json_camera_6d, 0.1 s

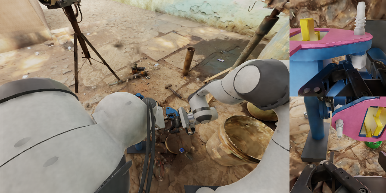R 139 210 810, -87 32 38, -3 -81 59, 79. L 9 231 782, -3 59 80, 3 80 -59, 29. Camera 919, -1 -64 -76
{"right": {"position": [0.139, 0.210, 0.810], "rotation": [-0.494, -0.502, -0.711, -0.034, -0.805, 0.592], "gripper": 0.079}, "left": {"position": [0.009, 0.231, 0.782], "rotation": [0.999, -0.005, 0.040, 0.028, 0.804, -0.594], "gripper": 0.029}}

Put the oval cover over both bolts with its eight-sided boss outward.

{"right": {"position": [0.158, 0.198, 0.835], "rotation": [-0.620, -0.393, -0.679, -0.125, -0.805, 0.580], "gripper": 0.079}, "left": {"position": [0.011, 0.229, 0.781], "rotation": [0.999, -0.008, 0.037, 0.029, 0.805, -0.592], "gripper": 0.000}}
